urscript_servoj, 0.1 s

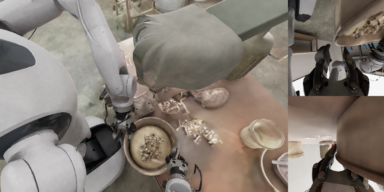R joints -125 -41 122 -111 147 38 -41, 326 -371 64, 53 48 -70, -60 80 9, 7. L joints 160 99 -148 -95 -160 24 6, 169 -202 116, -38 -52 -76, 72 -69 11, 35. Camera 175 -337 771, 25 35 -90, 82 -58 0
servoj([-2.1823, -0.7077, 2.1293, -1.9453, 2.5700, 0.6707, -0.7073]) # right
rq_move(241) # right
servoj([2.7926, 1.7193, -2.5841, -1.6541, -2.7841, 0.4240, 0.0962]) # left
rq_move(181) # left

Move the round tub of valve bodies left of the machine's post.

rq_move(255) # right
servoj([2.8151, 1.7368, -2.5654, -1.6051, -2.7278, 0.4702, 0.0509]) # left
rq_move(183) # left
